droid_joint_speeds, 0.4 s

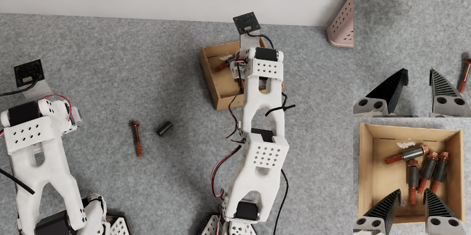R joints 4 40 -42 67 -64, 323 -167 74, 44 -5 -90, 23 -96 16, 29. L joints -29 -28 23 77 -86, 173 179 116, 28 12 -95, 39 -92 0, 27. Camera -2 -6 557, 40 -2 -92, 1 -100 2

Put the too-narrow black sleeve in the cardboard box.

[-0.15, -0.39, 0.53, -0.02, 0.45, 0.73, 0.00, 0.00, 0.00, 0.00, 0.00, 0.74]
